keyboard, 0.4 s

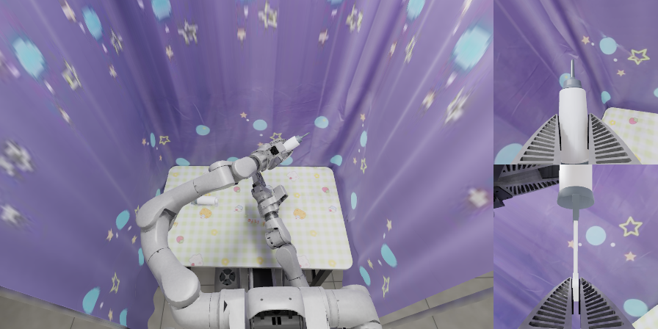R 9 933 723, -27 -11 96, 50 83 24, 9. L 152 834 753, 60 40 69, 51 48 -72, 44. Camera 1255, -2 78 62, 100 3 0

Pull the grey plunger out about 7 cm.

R> a2 f1 z40 L> x44
